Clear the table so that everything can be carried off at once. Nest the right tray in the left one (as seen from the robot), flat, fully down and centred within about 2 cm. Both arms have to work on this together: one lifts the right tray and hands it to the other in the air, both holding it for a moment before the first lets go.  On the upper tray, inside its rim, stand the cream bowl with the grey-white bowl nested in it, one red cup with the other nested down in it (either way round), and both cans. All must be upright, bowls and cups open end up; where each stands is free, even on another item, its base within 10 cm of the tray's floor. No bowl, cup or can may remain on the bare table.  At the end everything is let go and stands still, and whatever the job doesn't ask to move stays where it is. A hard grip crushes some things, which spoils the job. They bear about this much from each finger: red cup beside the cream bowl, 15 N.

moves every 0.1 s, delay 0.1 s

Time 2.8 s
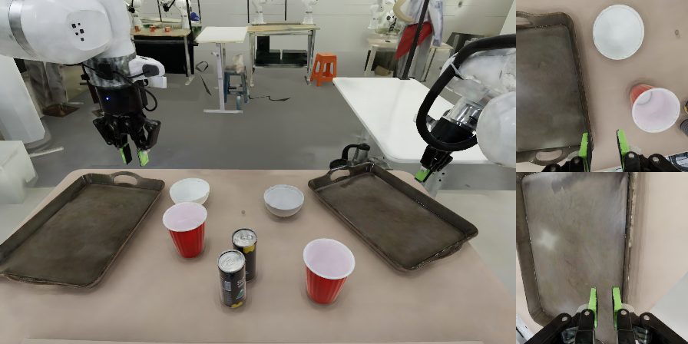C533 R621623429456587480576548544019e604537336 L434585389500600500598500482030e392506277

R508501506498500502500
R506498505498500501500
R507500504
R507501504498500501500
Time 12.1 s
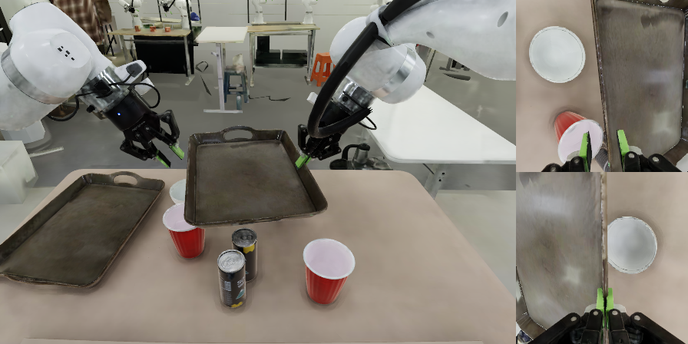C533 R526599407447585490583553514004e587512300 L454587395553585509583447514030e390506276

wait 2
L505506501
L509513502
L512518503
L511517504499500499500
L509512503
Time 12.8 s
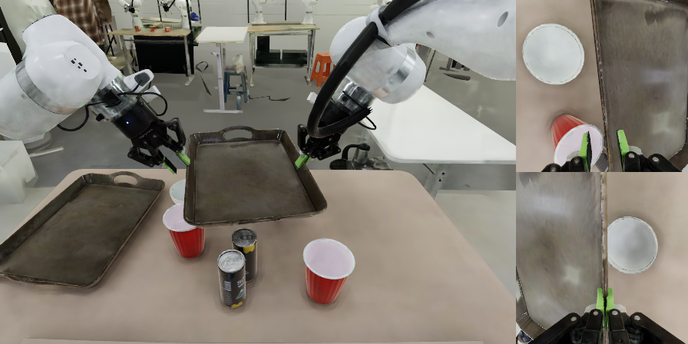C533 R526599407447585491583553514004e587512300 L458593395553585509583447514030e391506278

L506509503
L506507502
L505506502
L505507502
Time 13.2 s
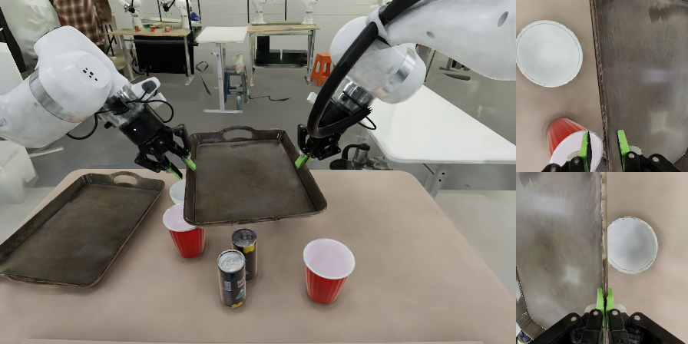C533 R526599407447584491583553514004e587512300 L460596396553584508583446514030e392507281

L505507502
L505506502
L504504502
L502502501500500500470
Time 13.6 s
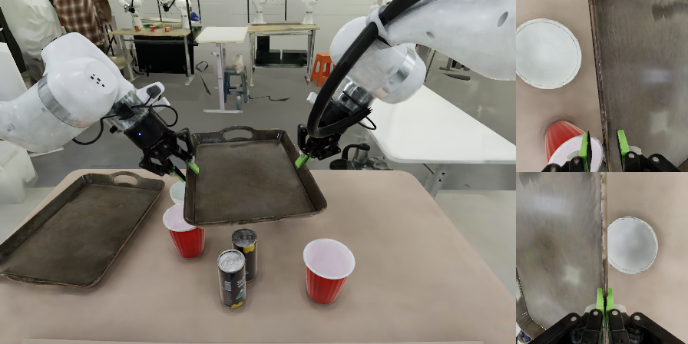C533 R526599407447584491583553514004e587512300 L462599396553584508583446514030e393507282

L501501501500500500470
L501501501500500499473
L501501501500500499483
L501501501500500500493
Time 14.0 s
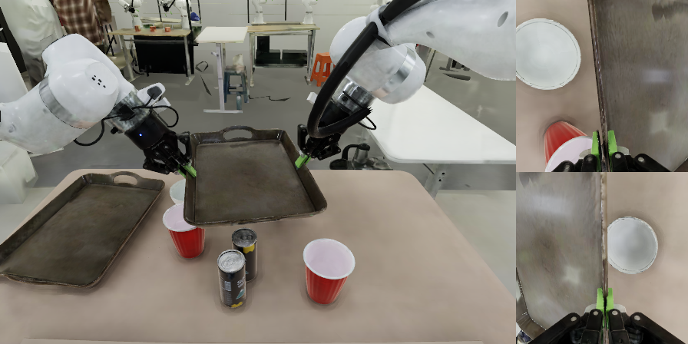C533 R526599407447584491583553514004e587512300 L462599396554584508583446514006e393507283

hold
hold
hold
hold
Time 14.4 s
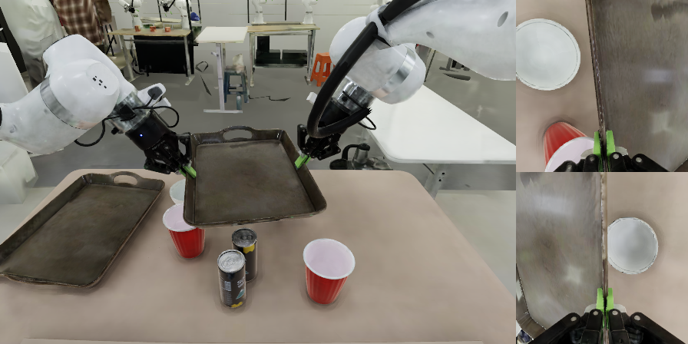C533 R526599407447584491583553514004e587512300 L462599396553584508583446514004e393507283

hold
R500500500500500500526
R500500500500500500526
R503497500500500500525
R505495500500500500516
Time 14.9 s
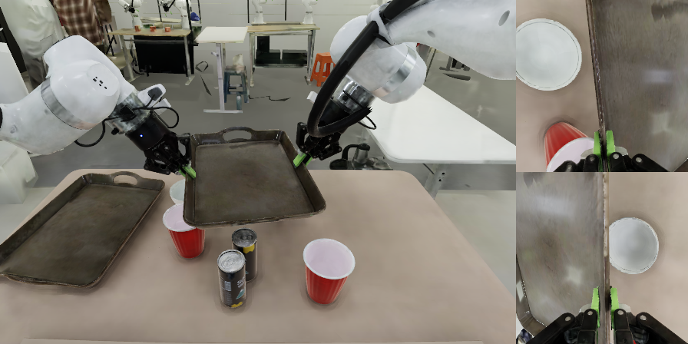C533 R526598407447584491583554514018e588512300 L462600397553584508583446515004e393507283

R511485502500500500507
R516477502
R515479502 L489500500
R510487501 L479500501500501500497
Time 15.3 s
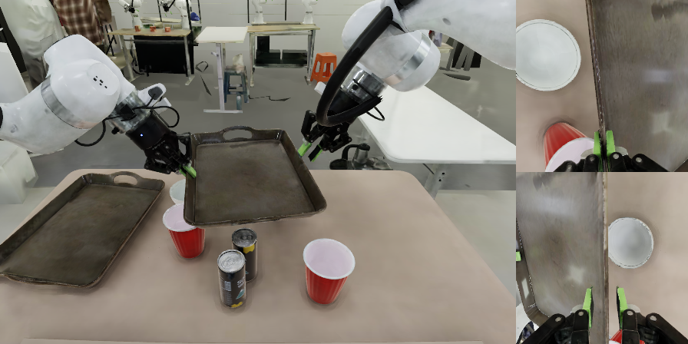C533 R531591408446584491583555514030e589511298 L462599397553584509583446514004e393507283

R510490501 L468500501500503500497
R516486501 L466499501500504500497
R521485498 L466500501500503500497
R520489496 L466500501500503500497
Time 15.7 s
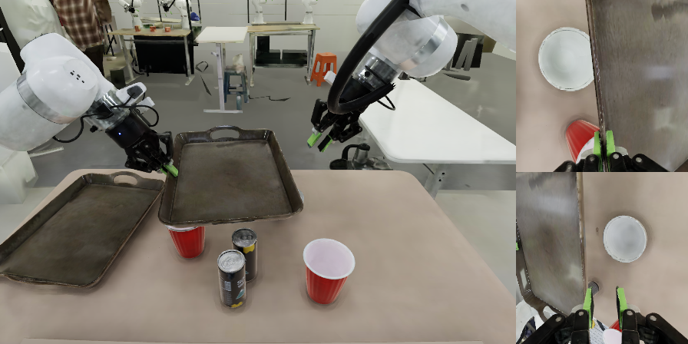C533 R536584408446584491583555514029e591511297 L449599398553584507583446511004e391507282

R520496495 L467500501500503500497
R521497495 L467499501499503500497
R523499493 L466499502500503500497
R522500492 L466499502500503500497
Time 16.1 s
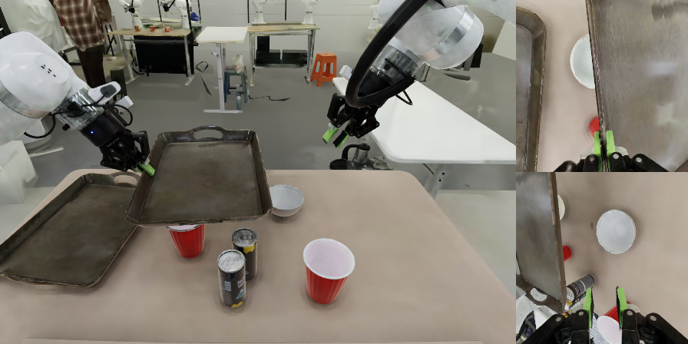C533 R545581406446584491583555514029e594510294 L435599398553584505584446508004e389507281

R522502492 L467501502500503499497
R522502492 L467500502499503499497
R522502492 L467500503499503500497
R522502492 L466500503500504500497
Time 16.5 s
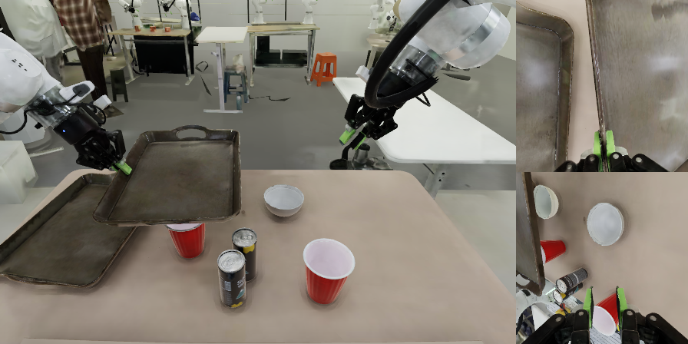C533 R554581403446584491583555514029e596509290 L420599399554584503584446505004e387507283

R522502492 L467500502500504500497
R522502492 L466501502499503500497
R522502492 L467500502499503500497
R521502492 L468500503500503500497
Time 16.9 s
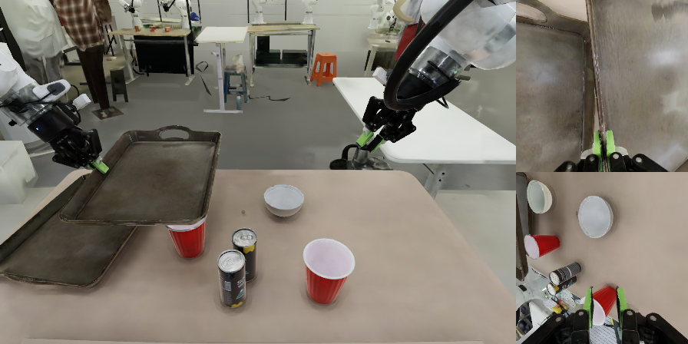C533 R563581400446584491583555514029e599508287 L406599400554584501584446501004e386507286

R522502492 L466500502500503500497
R522502492 L467500502499503500497
R522501492 L467500502499503499497
R522501492 L467501503500503499497
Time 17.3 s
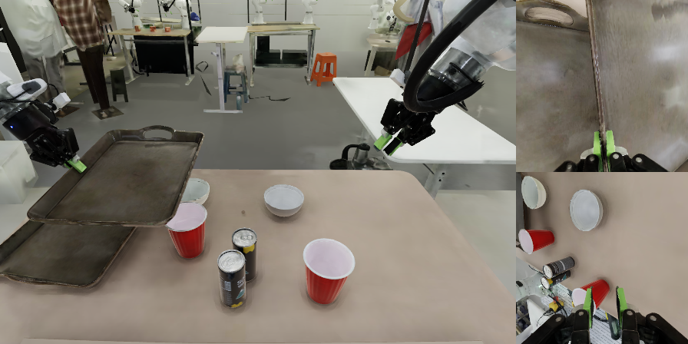C533 R572581397446584491583555514029e601508284 L392599401553584499584447498004e384508290

R522502492 L466504502500504500497
R522502492 L467505502499504500497
R522502492 L468508503499503500497
R522501492 L468510503499503499497
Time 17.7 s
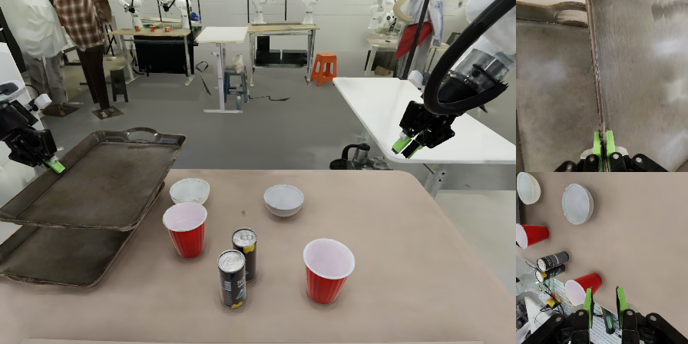C533 R581581394446584491583555514029e602508282 L378601402553585496584447494004e382510296

R522502492 L469513501500503499497
R522502492 L471515502500503499497
R522502492 L473518503500503500497
R521501493 L475519502
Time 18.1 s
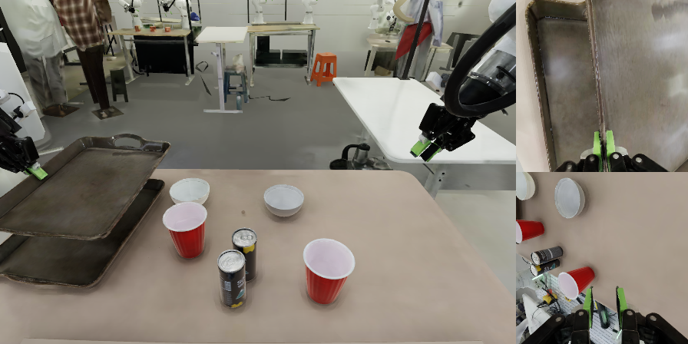C533 R590581391446584491583555514029e604508280 L365607403553585495584447491004e380513304

R513501496 L485512501
R510502496 L489510501500502499497
R511502496 L490509501
R514502495 L486514501
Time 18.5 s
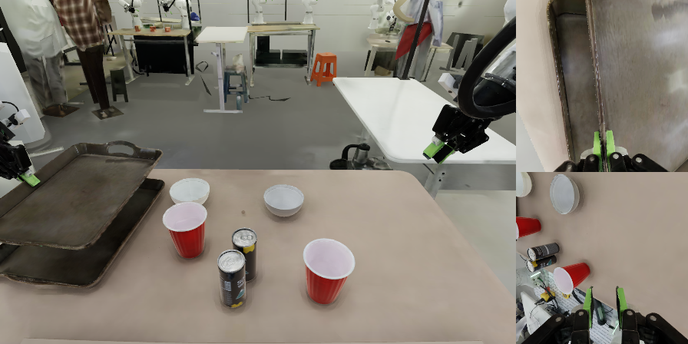C533 R596581389446584491583554514029e604508279 L358612403552585493584447489004e378515309

R510501497 L490511501
R506501498 L494506501500501499497
R505501499 L495505501
R506501498 L494506500
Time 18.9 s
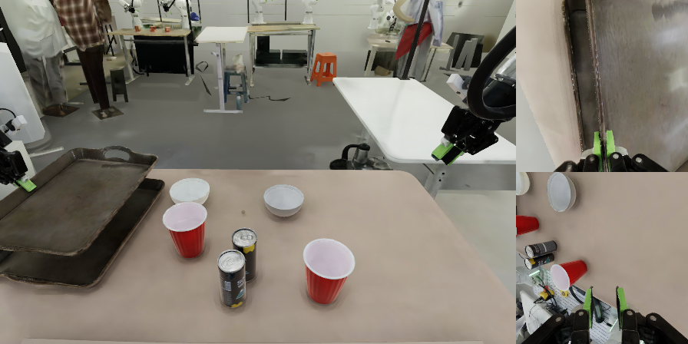C533 R599581387446584491583555514029e605508279 L354617404553585493584447488004e377518313

R506502498 L495506500
R505502499 L496504500
R505502499 L496505500500501499497
R505501499 L496505501
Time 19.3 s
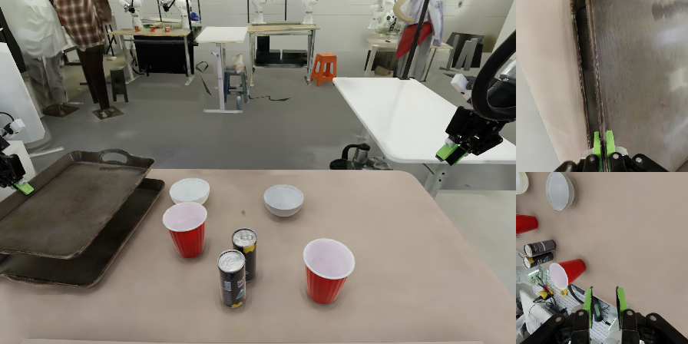C533 R601581387446584491583555514029e605508279 L351619404553585492584447488004e376519314

R504501499 L498503501
R502501500
R501502500
R501502500
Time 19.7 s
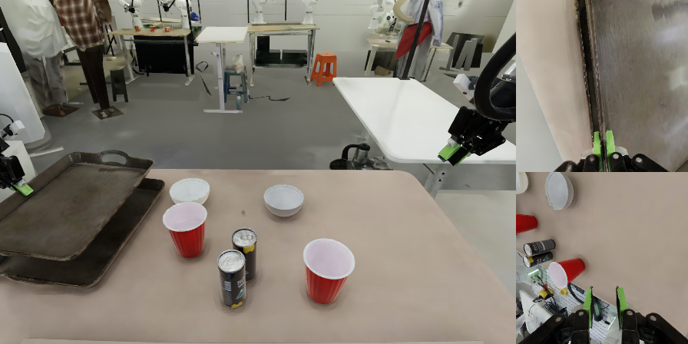C533 R602580386446584491583555514029e605508279 L351620404553585492584447487004e376519316

R501502500
hold
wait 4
L504510499500500502497
L508520498500500504497
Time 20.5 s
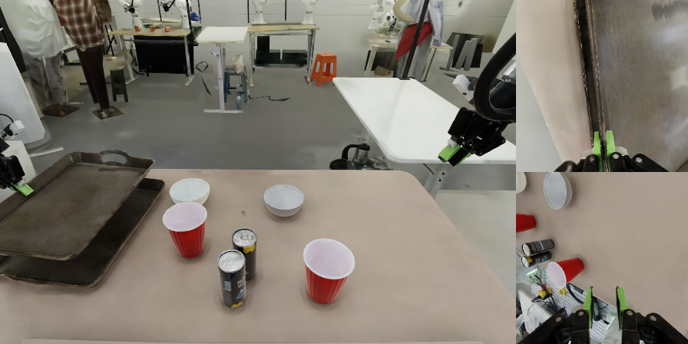C533 R602581386447584491583554514029e605508279 L351620404553584492583446487004e376519316

L511526498500500505497
L511522498501500504497
L506514498501500503497
L504510497501500503497
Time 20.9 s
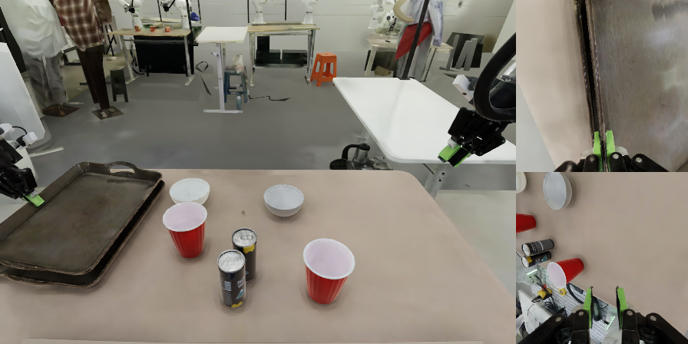C533 R602581386447584491583554514029e605508279 L355629404549587492586450487004e378519316

L502504498500501502527
L501501499500500501527
L499500499500500501525
L500501499500500501515
